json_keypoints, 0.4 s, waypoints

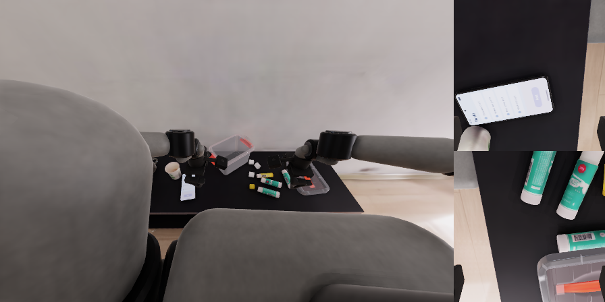R 352 -184 187, 2 -1 -100, 100 -2 2, 90. L 347 176 181, 1 0 -100, -100 1 -1, 89. Base. Camera 61 60 623, 70 2 -72, 4 -100 0
{"right": {"points": [349.4, -183.5, 306.9, 297.2, -183.2, 185.7, 406.8, -185.1, 188.1]}, "left": {"points": [345.5, 176.6, 300.7, 292.1, 176.8, 180.1, 401.2, 175.7, 181.2]}, "base": [0.0, 0.0, 0.000]}

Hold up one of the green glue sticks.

{"right": {"points": [349.6, -197.0, 305.2, 303.3, -182.9, 182.5, 412.2, -190.5, 189.3]}, "left": {"points": [352.2, 177.3, 303.1, 302.9, 164.8, 181.5, 411.6, 168.7, 185.8]}}
